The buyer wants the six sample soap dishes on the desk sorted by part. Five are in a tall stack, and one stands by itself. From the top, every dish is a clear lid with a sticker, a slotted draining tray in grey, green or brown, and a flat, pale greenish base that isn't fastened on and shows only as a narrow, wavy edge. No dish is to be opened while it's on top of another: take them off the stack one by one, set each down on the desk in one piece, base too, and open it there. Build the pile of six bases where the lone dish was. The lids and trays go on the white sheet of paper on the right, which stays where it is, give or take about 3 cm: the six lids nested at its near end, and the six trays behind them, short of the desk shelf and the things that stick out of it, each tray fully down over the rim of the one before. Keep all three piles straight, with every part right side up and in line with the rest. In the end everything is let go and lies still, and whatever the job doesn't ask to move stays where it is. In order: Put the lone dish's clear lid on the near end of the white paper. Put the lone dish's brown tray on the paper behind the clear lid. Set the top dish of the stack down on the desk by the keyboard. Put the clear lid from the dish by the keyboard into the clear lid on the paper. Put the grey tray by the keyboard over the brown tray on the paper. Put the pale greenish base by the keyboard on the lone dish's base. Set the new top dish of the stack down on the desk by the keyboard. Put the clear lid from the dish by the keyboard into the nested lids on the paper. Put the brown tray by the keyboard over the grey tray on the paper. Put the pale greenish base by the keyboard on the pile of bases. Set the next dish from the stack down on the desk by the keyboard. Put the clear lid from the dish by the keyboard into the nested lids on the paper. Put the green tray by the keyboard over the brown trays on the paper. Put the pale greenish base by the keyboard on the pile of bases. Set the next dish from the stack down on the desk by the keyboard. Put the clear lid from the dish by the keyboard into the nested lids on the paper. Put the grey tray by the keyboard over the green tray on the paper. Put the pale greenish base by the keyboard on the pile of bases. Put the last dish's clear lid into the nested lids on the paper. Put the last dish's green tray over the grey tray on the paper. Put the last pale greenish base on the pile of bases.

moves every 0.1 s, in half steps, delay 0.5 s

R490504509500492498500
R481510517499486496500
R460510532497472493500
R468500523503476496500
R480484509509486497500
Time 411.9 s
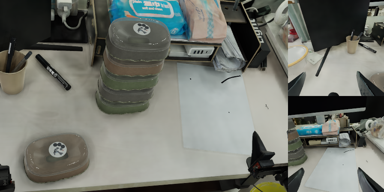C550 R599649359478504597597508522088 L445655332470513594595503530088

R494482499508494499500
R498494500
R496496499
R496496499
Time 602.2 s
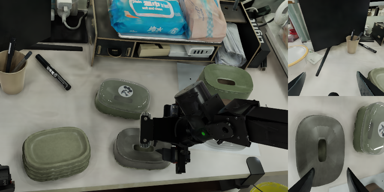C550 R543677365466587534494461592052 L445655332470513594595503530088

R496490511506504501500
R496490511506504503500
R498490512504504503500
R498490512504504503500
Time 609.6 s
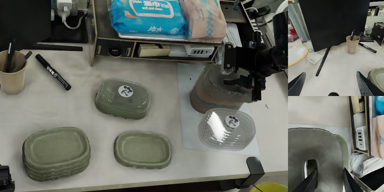C550 R587656406468586540500458591041 L445655332470513594595503530088

R506506534
R505504531500502502490
R503502517
R504508513
R502512513
R502512511
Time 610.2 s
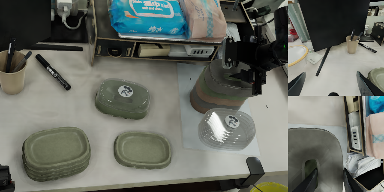C550 R588655412468585541501457590041 L445655332470513594595503530088

R501510506
R501510504
R501512504
R499516504
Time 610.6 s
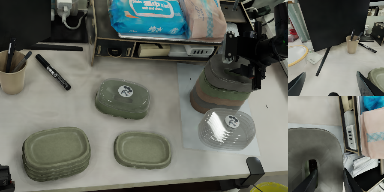C550 R588655415468585542501456590041 L445655332470513594595503530088

R500518502
R500518502
R500514502
R500510502
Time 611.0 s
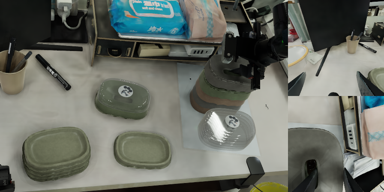C550 R588656415468585541502457590041 L445655332470513594595503530088

R500508500
R500508500
R500506500
R500504502
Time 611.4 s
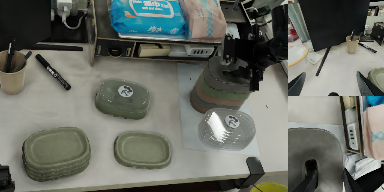C550 R588658416468585541502457590041 L445655332470513594595503530088

hold
hold
hold
hold
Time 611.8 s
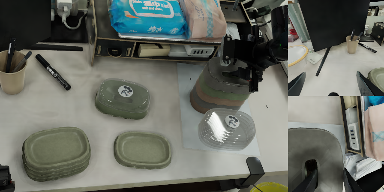C550 R588658416468585541502457590041 L445655332470513594595503530088

R500500500502500500514
R500500500502500500510
R500498500502500500506
hold
hold
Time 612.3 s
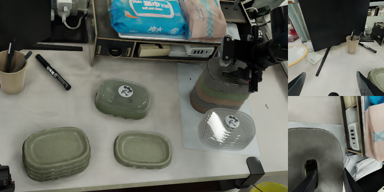C550 R588659416468585541502457590041 L445655332470513594595503530088

hold
R501478494
R500458490
R498438487
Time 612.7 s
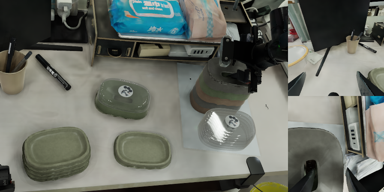C550 R588659416468585542502456590050 L445655332470513594595503530088

R498432487
R483458467491498503500
R468484448485496506500
R454502435481496507511
R451510433480498509511
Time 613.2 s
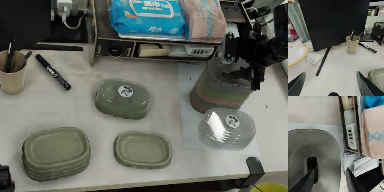C550 R588654415468584543502455590050 L445655332470513594595503530088

R451512433480498509507
R469508456487500506500
R469512456487500506508
R462516447485498507507
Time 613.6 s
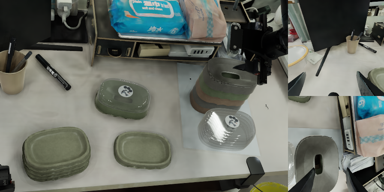C550 R585646410465585539501459591052 L445655332470513594595503530088

R454518437482498509500
R465512455487498506500
R469520458487500506507
R466532452485500506507
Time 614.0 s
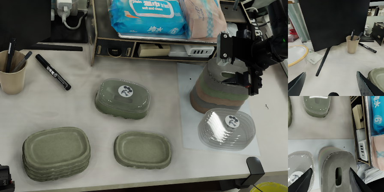C550 R577648398461587530501468595063 L445655332470513594595503530088

R457538444483498507500
R468524464489498506500
R473530469491500507506
R469542466491500507506
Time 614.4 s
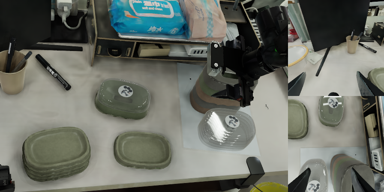C550 R570650390457587522500475597068 L445655332470513594595503530088

R463554457489498506500
R472536473493500505500
R476536476493500505505
R473546471491500507505
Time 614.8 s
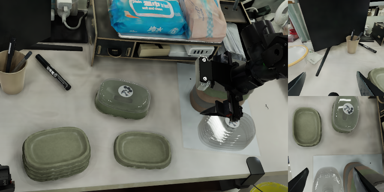C550 R564656381454587514499483599074 L445655332470513594595503530088

R470558462489498506500
R476544476491500505500
R479538482493500503505
R481534482493500503505
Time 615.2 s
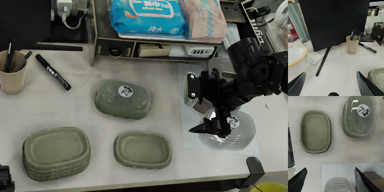C550 R559664375451587509498489599079 L445655332470513594595503530088

R483534479491500503500
R487528483493500503500
R488524486
R490522488496500501500
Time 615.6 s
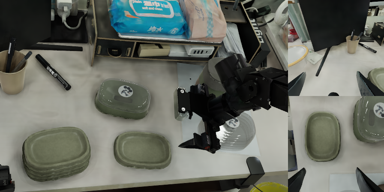C550 R555673369448586505497493600084 L445655332470513594595503530088

R492518488
R493518491494500501500
R492518488494500501500
R492518488
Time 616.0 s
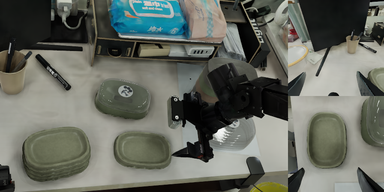C550 R552678366447585502497496600087 L445655332470513594595503530088

R493514491
R497510495
R501508496
R501506496
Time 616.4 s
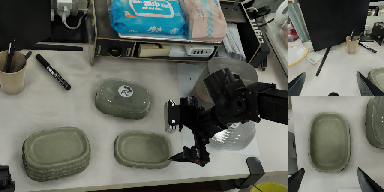C550 R551680365446584501497497600087 L445655332470513594595503530088

R501506496
R501504496
hold
hold
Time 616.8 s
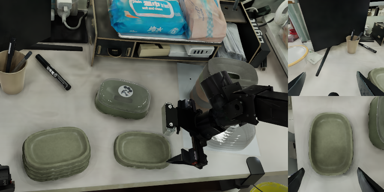C550 R550681364446584501497497600087 L445655332470513594595503530088

hold
R500518500
R498536500
R492536501
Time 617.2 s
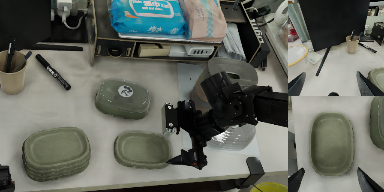C550 R550682364446584500497498600087 L445655332470513594595503530088

R485522506
R481508507
R481502507
R487498506
R495498507
R501498508502500500487
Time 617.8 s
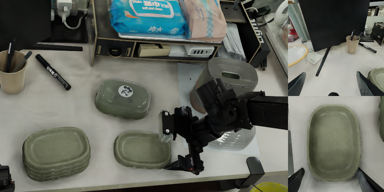C550 R549688363447585498497500600087 L445655332470513594595503530088

R501498508502500498487
R501498506502500498492
R501498506502500498495
R501500504502500500495
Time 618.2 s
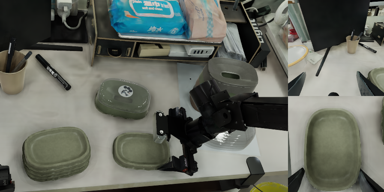C550 R546689362446584498496500600087 L445655332470513594595503530088

R501500504502500500495
R502492502502500500505
R500484502
R494464499
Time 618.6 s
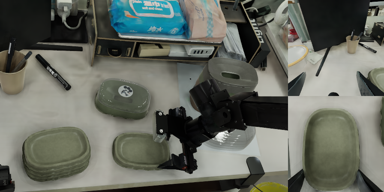C550 R546688363446584498497500600081 L445655332470513594595503530088

R486450498
R465430492500494500500
R447420487498490500500
R428424482498486500500
R421436478498486500500
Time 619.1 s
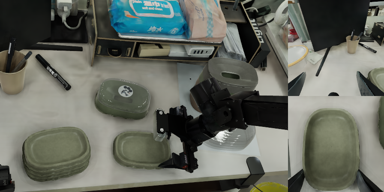C550 R546687363446584499497500600081 L445655332470513594595503530088

R421464478496488497500
R428486482496488497500
R436496485496490497500
R435502487498490498500
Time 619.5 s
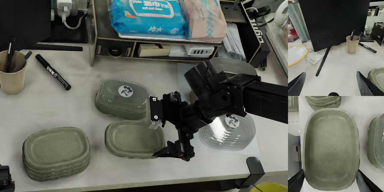C550 R538674363445584497491498600081 L445655332470513594595503530088

R429506486500488498500
R431510486500488500500
R439508488498490500500
R449506491498492500500
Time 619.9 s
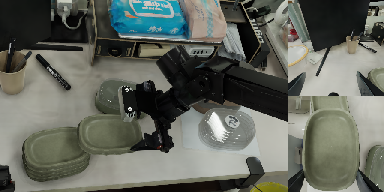C550 R522667360446584491481499598081 L445655332470513594595503530088

R457504491498494500500
R467504490500494500500
R473502493
R483500495
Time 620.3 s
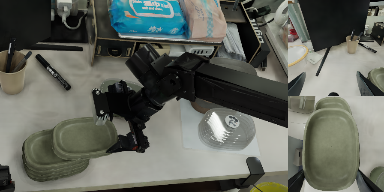C550 R509668358447584487473499596081 L445655332470513594595503530088

R486504498500498500500
R486506498
R486508498
R485506495500498500500
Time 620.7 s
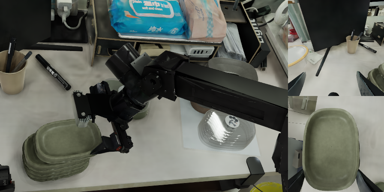C550 R501670356448584484469499595081 L445655332470513594595503530088

R484504497
R488504498500498500500
R492502499
hold
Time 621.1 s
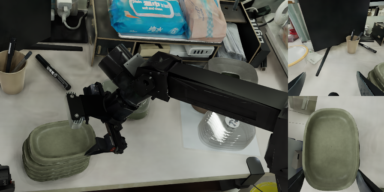C550 R499671356449584483468499595081 L445655332470513594595503530088

hold
hold
hold
R500504498
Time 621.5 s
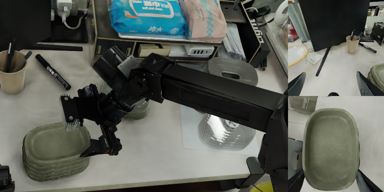C550 R497672356449584483467499594081 L445655332470513594595503530088

R504510501500498500500
R504510501
R500504502500498502514
R500502502500498502508
R500500502500500502506
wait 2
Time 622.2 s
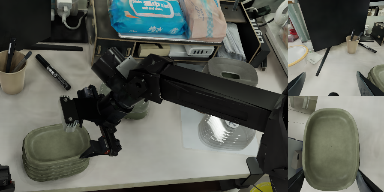C550 R497673355449584482466499594081 L445655332470513594595503530088

hold
hold
hold
hold
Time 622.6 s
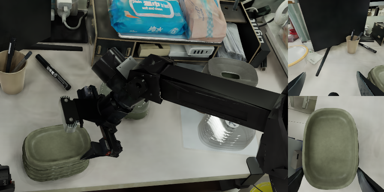C550 R497673356449584483466499594087 L445655332470513594595503530088

hold
R504484501
R510470500
R517466507500502500500
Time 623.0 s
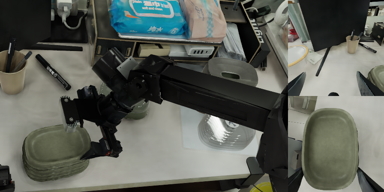C550 R497674356449584482466499594087 L445655332470513594595503530088

R518468515500504502500
R533486532499512504500
R547498547499518506500
R541500546501516508500
R540500551503518509500
R544500552500520510500
R547500555500520510500
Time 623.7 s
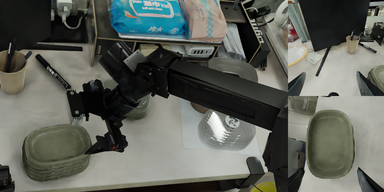C550 R501669358448584483469500595087 L445655332470513594595503530088

R547502557500520510500
R549502557500522510500
R549502557500522510500
R547502557500522510500
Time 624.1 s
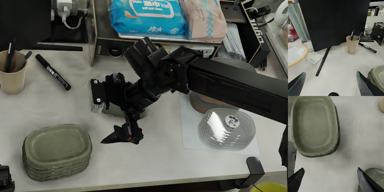C550 R509670366443582489479499598087 L445655332470513594595503530088

R547502557500520510500
R544502552500520510500
R529498533501512508500
R522496526501510506500
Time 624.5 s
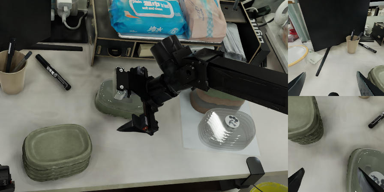C550 R519672377438578497493499600087 L445655332470513594595503530088

R520496526501510506500
R522498526501510504500
R518498523501508504500
R513498518501506504500
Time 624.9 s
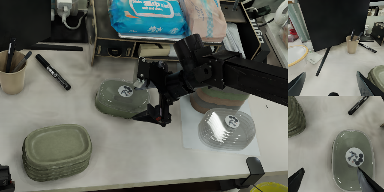C550 R529674387434575505507499600087 L445655332470513594595503530088

R512498514499506504500
R508500512
R508500512500506502500
R510502514
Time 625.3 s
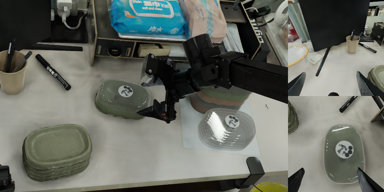C550 R533674391432573509512499599087 L445655332470513594595503530088

R510502514500506502500
R505502507
hold
hold
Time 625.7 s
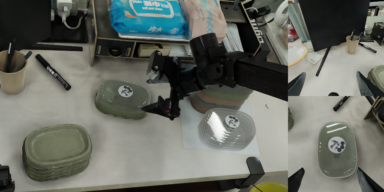C550 R535674394431572512516499599087 L445655332470513594595503530088

hold
hold
R496516501500496500500
R495532503500492500500
